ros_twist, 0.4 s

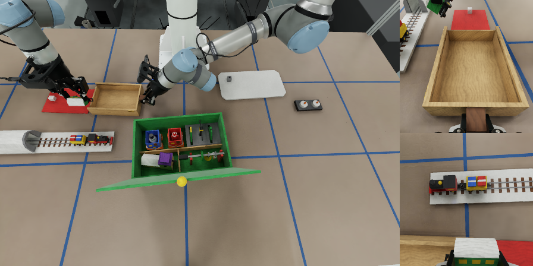R 375 -416 123, 14 1 -99, -5 -100 -1, 60. L 321 -185 37, -5 -64 -76, -100 7 0, 27. Camera 804 7 707, -41 7 -91, 6 100 5

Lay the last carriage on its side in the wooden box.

right_twist: {linear: {x: -0.047, y: 0.034, z: 0.000}, angular: {x: 0.02, y: 0.34, z: -0.01}}
right_gripper: {position: 0.021}
left_twist: {linear: {x: 0.000, y: 0.000, z: 0.000}, angular: {x: 0.00, y: 0.00, z: 0.00}}
left_gripper: {position: 0.000}
